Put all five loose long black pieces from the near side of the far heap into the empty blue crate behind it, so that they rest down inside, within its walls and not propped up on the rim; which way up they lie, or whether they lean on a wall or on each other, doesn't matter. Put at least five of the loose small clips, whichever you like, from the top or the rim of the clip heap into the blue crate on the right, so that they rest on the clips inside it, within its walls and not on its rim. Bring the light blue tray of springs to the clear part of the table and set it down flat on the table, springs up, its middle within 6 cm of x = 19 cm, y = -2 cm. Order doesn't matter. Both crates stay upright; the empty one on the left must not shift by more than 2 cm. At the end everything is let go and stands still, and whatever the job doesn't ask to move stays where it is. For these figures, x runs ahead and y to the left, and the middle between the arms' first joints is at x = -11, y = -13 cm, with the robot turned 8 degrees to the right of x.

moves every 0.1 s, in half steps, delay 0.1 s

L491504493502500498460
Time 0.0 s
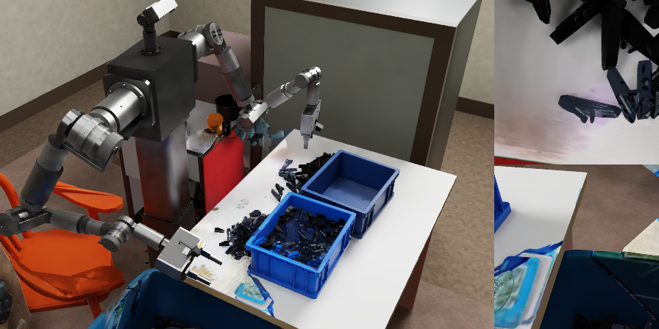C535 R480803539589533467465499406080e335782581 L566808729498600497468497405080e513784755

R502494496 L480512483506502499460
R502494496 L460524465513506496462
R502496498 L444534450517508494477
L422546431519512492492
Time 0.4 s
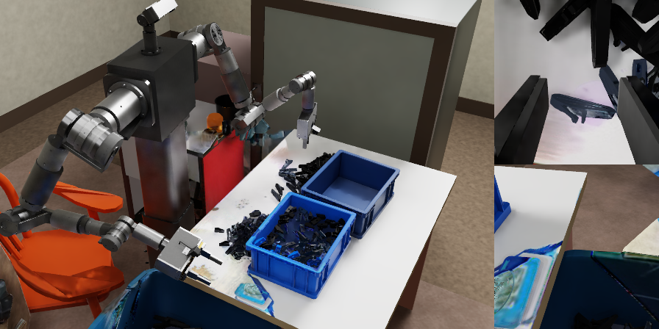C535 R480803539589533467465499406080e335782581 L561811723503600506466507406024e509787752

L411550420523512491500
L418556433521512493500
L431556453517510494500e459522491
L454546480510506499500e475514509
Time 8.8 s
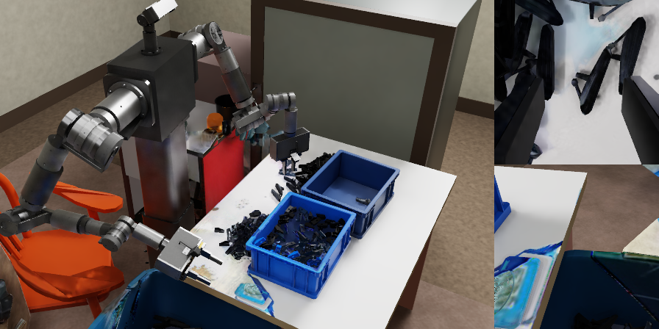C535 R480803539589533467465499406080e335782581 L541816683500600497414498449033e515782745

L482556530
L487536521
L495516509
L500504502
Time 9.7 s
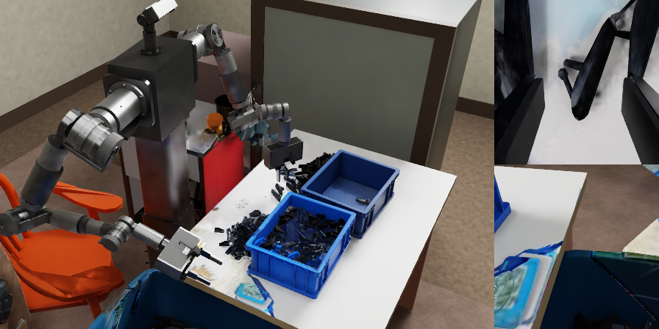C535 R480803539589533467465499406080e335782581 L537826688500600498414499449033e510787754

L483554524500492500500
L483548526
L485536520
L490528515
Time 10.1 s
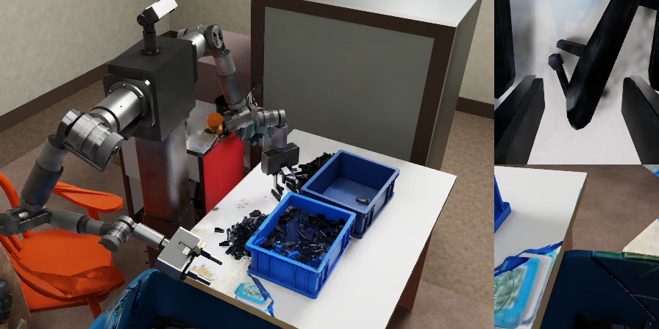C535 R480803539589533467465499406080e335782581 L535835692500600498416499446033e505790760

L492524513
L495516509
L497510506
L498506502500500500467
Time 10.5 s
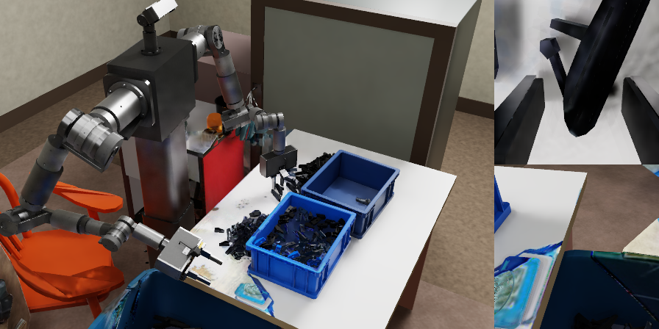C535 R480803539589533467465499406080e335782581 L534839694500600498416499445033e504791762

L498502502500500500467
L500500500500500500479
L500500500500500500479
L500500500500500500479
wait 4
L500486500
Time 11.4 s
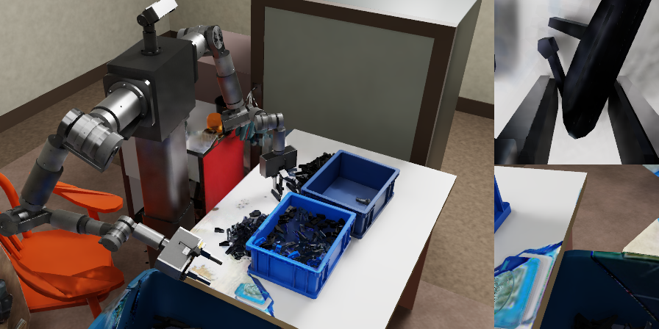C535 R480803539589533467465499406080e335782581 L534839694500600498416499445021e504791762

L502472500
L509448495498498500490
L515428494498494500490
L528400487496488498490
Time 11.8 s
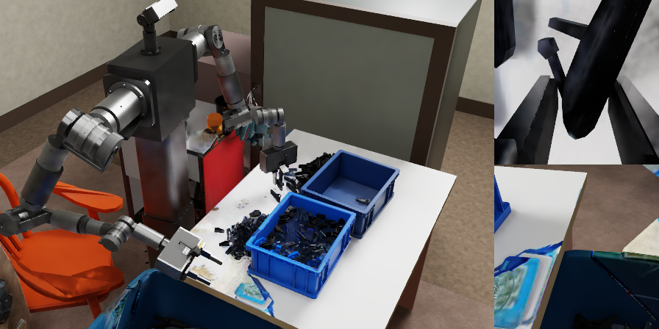C535 R480803539589533467465499406080e335782581 L534830695499600499417499444021e507789759

L537380483495482495490
L562382472493478493490
L583392462493478493490
L608422457493478495490
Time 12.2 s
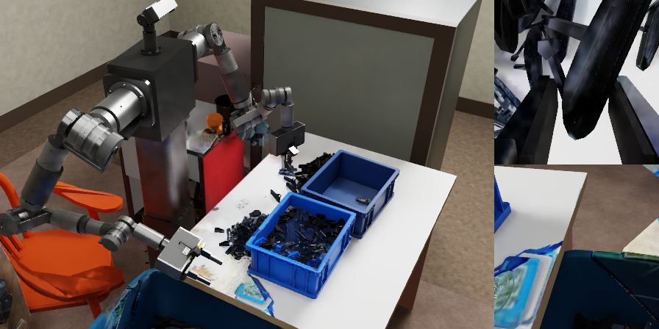C535 R480803539589533467465499406080e335782581 L546806690503600495427499432021e516781748

L623450453493478495490
L631474456497480496490
L633486455497482496490e558426475
L630500458497480496490
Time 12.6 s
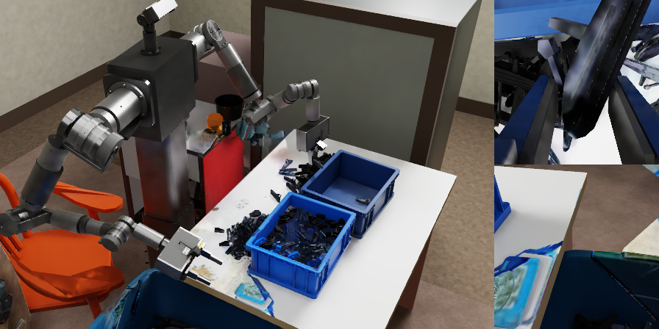C535 R480803539589533467465499406080e335782581 L573801680507599492438498421021e528768740

L630510460497480496490
L607548465497476496490
L588578471495472495490
L542606485496478498490
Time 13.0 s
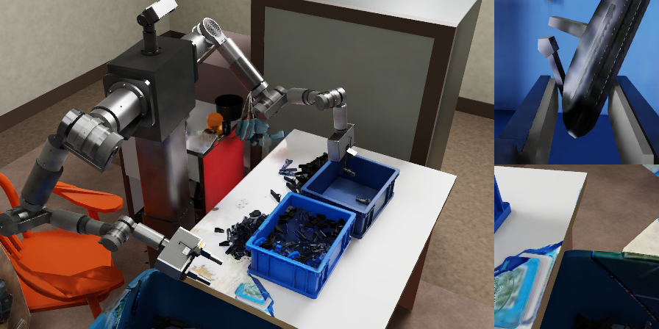C535 R480803539589533467465499406080e335782581 L598811672513599489453496412021e533759735

L504620499498482500490
L494600499498488500490
L494578503500494500490
L496552501e497510510
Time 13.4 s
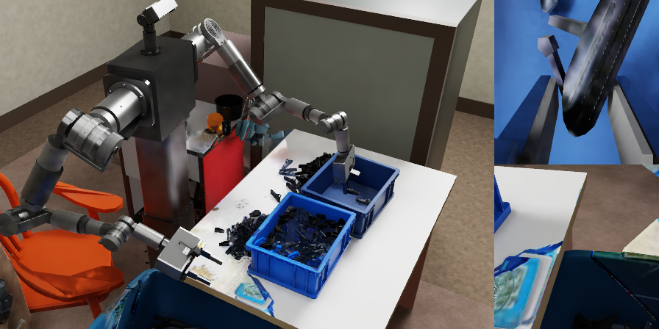C535 R480803539589533467465499406080e335782581 L600831671515598489462495408021e530762734

L496538501e501504508
L499518504500500500514
L500504502500500500512
L500500500500500500505
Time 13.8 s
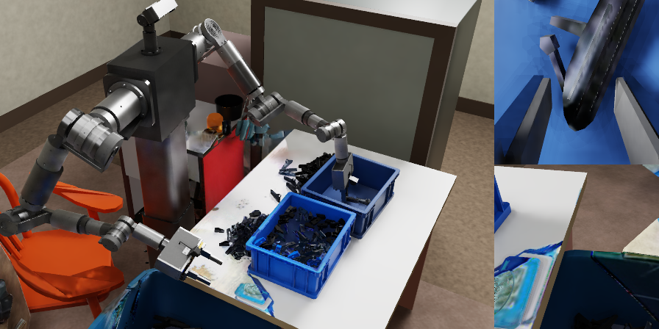C535 R480803539589533467465499406080e335782581 L599835671515598488462495408034e530763734

hold
hold
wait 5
L502486500
L502472500
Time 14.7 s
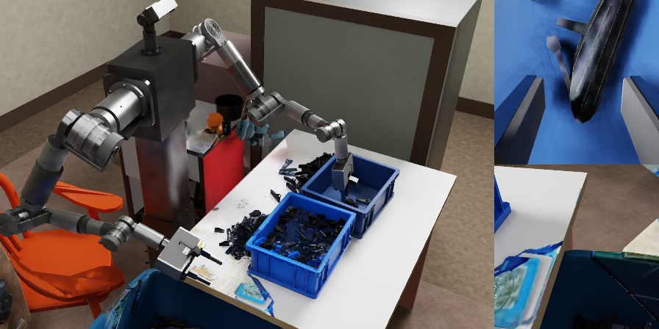C535 R480803539589533467465499406080e335782581 L599835671515598489462495408033e530763734

L510438499
L518410500
L516384498
L510368497
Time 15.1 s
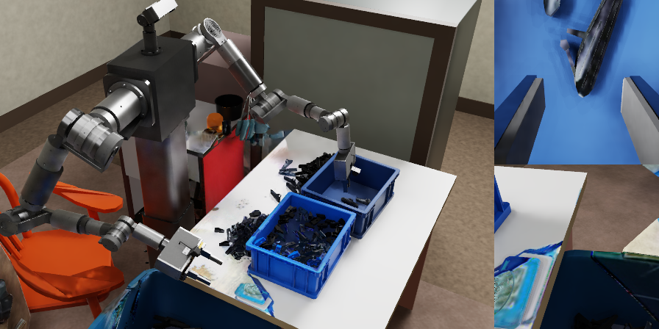C535 R480803539589533467465499406080e335782581 L600818672514598489462495408033e533759735

L454396496502520500500
L399428499506540503500
L371468500505540505500e481542522
L365492499505536505500e471550518
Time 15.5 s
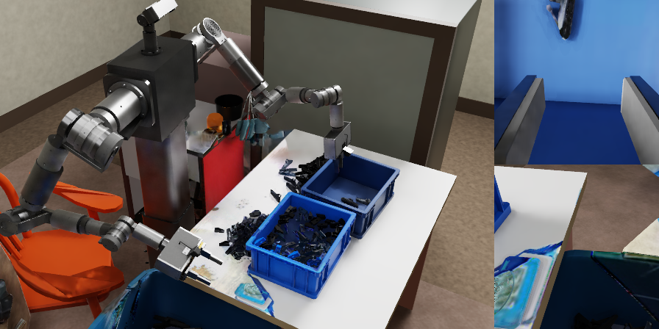C535 R480803539589533467465499406080e335782581 L583800671510599489443497418032e533760736

L359504502505534505500
L357506500505532505500
L357514500505534505500
L357520498505534505500
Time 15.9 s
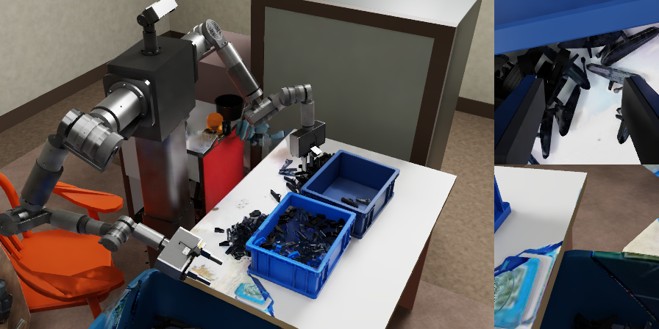C535 R480803539589533467465499406080e335782581 L553801673505600493424499435032e525770738

L373548500507540505500
L387574500507548507500e465540518
L428584513507530505500
L465588524504514502500
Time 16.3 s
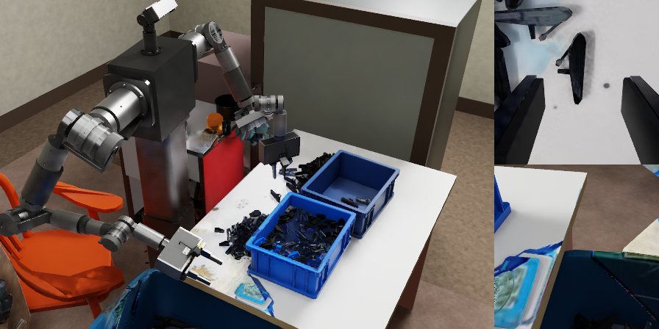C535 R480803539589533467465499406080e335782581 L530814672500600497409499458032e517779740

L483566524502506502500
L495542524e464530514
L499518510e470522498
L494506499
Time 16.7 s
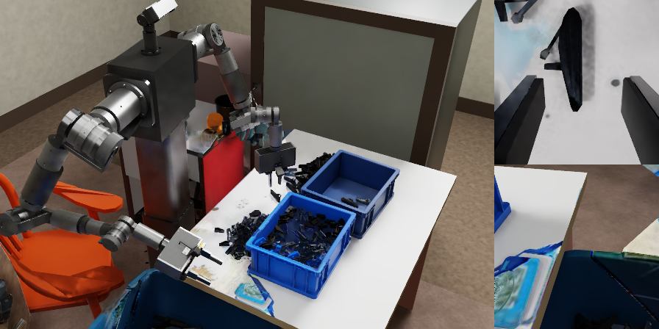C535 R480803539589533467465499406080e335782581 L528824676499600498408499461032e513784746

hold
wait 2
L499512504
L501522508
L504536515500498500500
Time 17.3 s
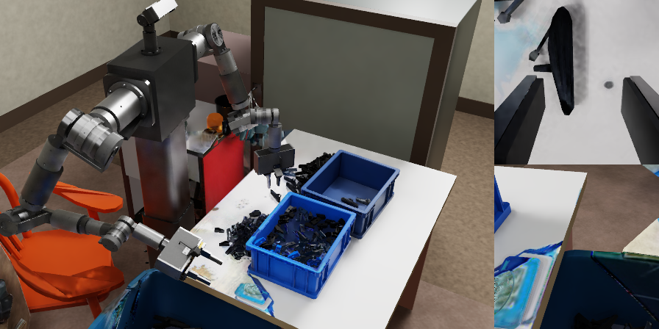C535 R480803539589533467465499406080e335782581 L528826676499600497408498460032e510786747

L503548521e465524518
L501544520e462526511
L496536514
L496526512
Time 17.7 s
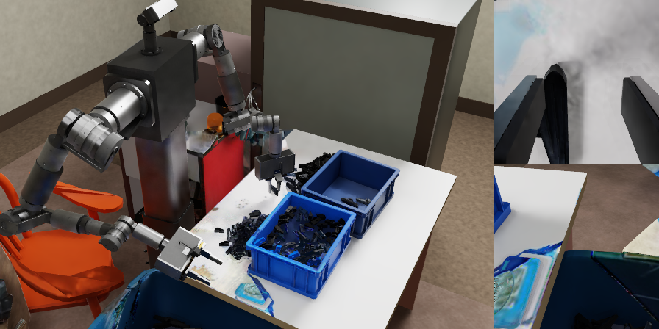C535 R480803539589533467465499406080e335782581 L529834679499600497408498460032e506789750

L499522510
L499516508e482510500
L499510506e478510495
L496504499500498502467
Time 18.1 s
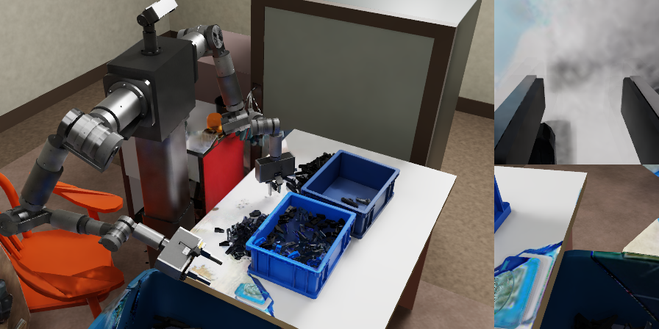C535 R480803539589533467465499406080e335782581 L530838681500600498408499460032e504791752

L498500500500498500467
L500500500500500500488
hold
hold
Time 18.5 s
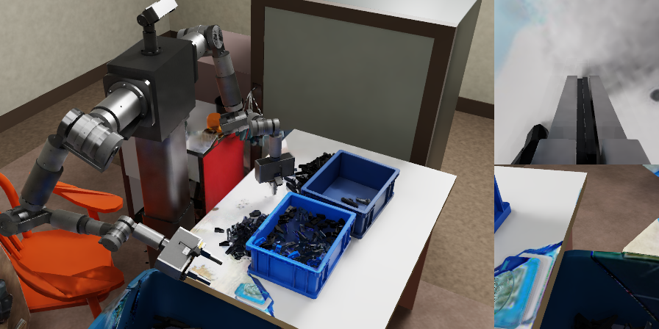C535 R480803539589533467465499406080e335782581 L529838681499600498409499459000e503791751

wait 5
L500488500
L500476502
L501448508
L504424517
L510410536498500498532
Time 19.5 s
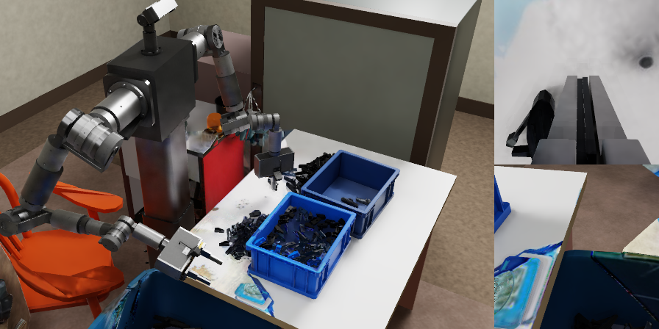C535 R480803539589533467465499406080e335782581 L529829685498600499409498460000e504790751

L511402554498502498532e522488503
L505466553498502500516
L502532549
L495544540
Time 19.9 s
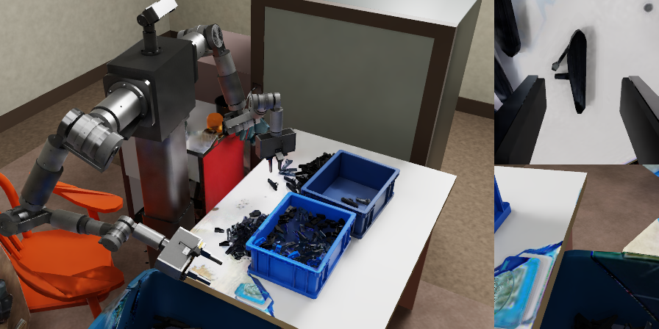C535 R480803539589533467465499406080e335782581 L530820695499600498408498460031e506790754

L493534521
L497518508
L498506504
hold
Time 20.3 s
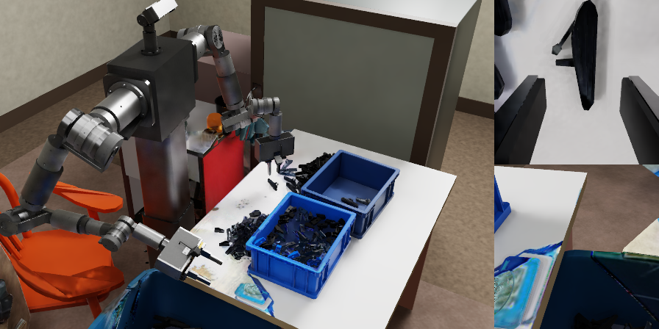C535 R480803539589533467465499406080e335782581 L529824697499600498408498460031e503791760

hold
L498510502
L495520505
L491538511
L488552515
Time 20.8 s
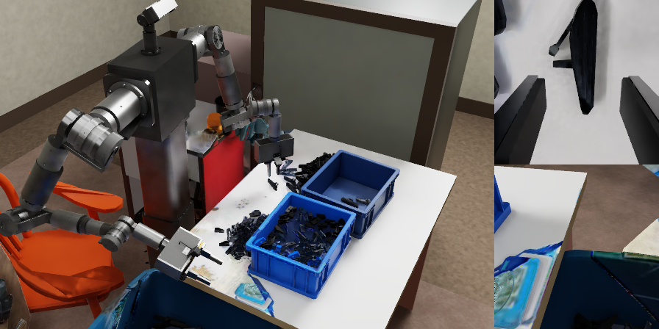C535 R480803539589533467465499406080e335782581 L529828698499600497408498460031e502792762

L488544517
L490534513
L495528509
L497522510
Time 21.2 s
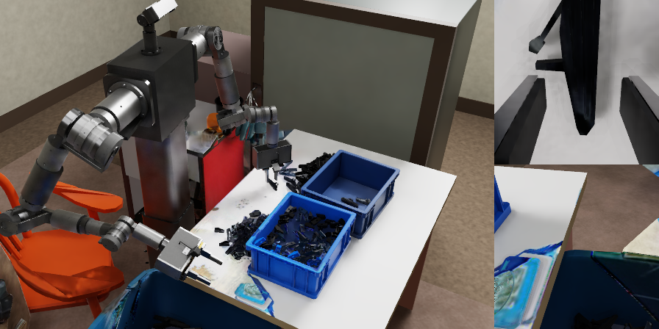C535 R480803539589533467465499406080e335782581 L527836700499600498408498460031e498794767

L497516506
L498510504
L498504502500500500468
L500502500500500500468
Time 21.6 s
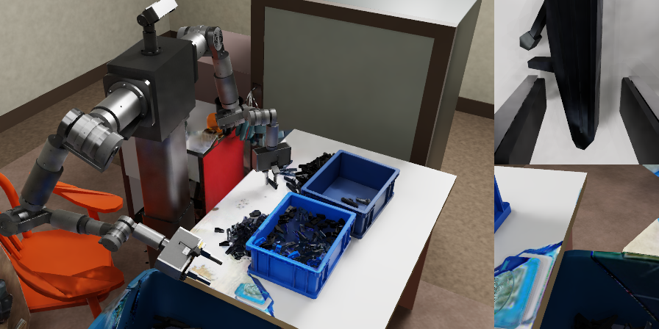C535 R480803539589533467465499406080e335782581 L527838701500600497408499460015e497794768

L496500501502502500485
L496496501500502500486
L498500500500500500486
hold
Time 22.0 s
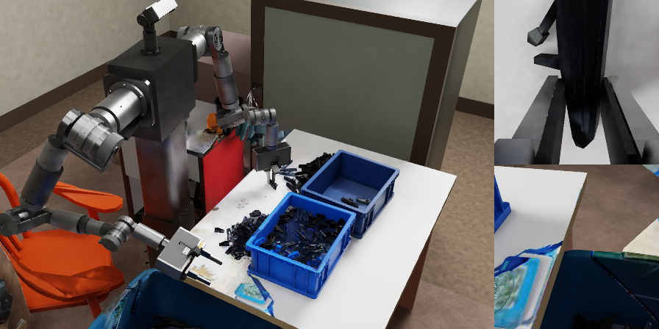C535 R480803539589533467465499406080e335782581 L527838701500600498408499460015e498794768

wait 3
L500486500
L502474500
L515454496498496500490
L523436491498492498490
L546414484497488496490
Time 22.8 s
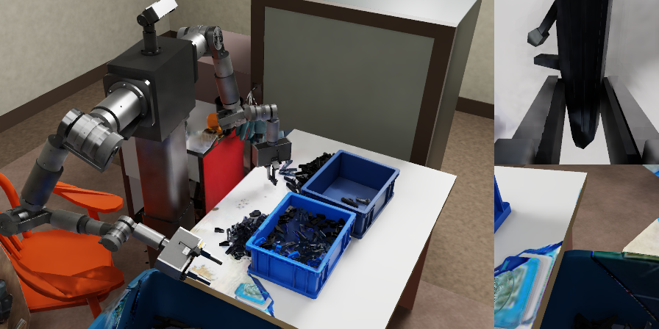C535 R480803539589533467465499406080e335782581 L528830702499600499409499458015e501792764

L563400478494484497490
L580396472495478495490
L589398469495476493490
L603414467495478495490
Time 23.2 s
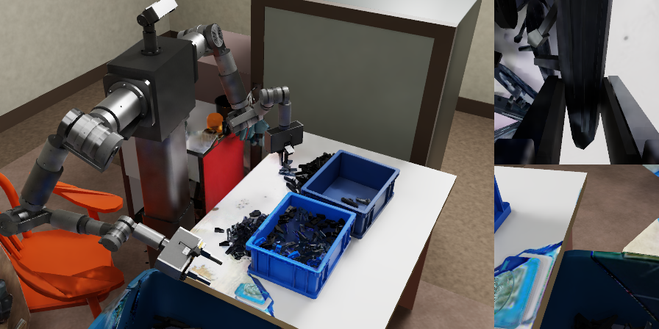C535 R480803539589533467465499406080e335782581 L544809698502600497417500444015e513784753

L615432464495478495490e579428470
L625454468495476493490e575428483
L631470468497478494490
L631484470498478498490
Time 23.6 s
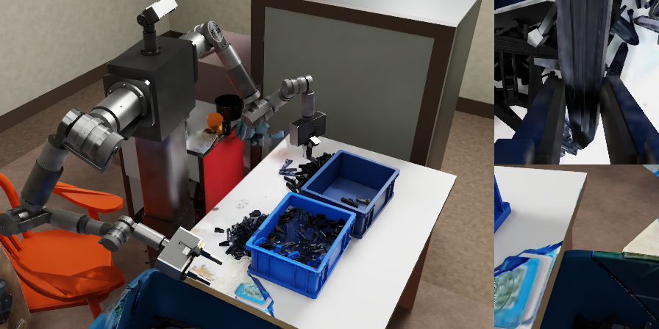C535 R480803539589533467465499406080e335782581 L569800690506600494427500431015e527771746

L629490468496480498490
L627504468497478496490
L625516470499476496490
L589556479498482498490
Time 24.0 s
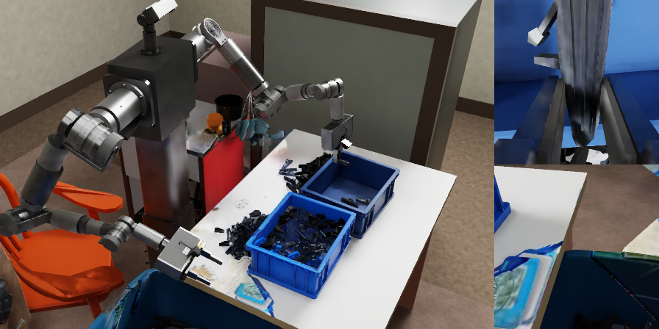C535 R480803539589533467465499406080e335782581 L597802683509599492440499420014e535759741

L554592487498488498490
L510610499502494500490
L477610507
L477592505
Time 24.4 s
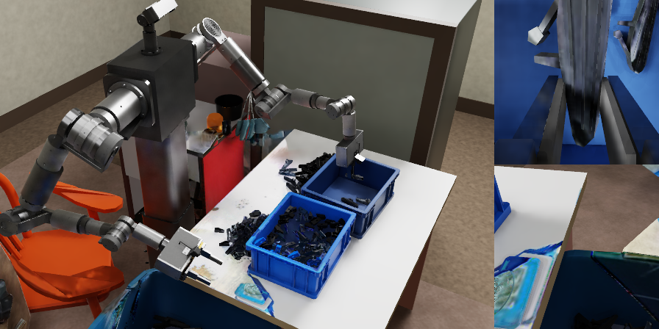C535 R480803539589533467465499406080e335782581 L603821681512599492444500417014e534758738

L483574506
L492550503
L496536503
L498518502500500502516
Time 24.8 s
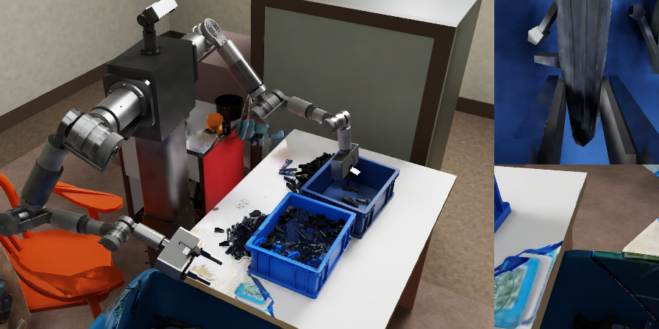C535 R480803539589533467465499406080e335782581 L601833682511599492445500417014e531763739

L498504500500500502516
L500500500500500500507
hold
hold
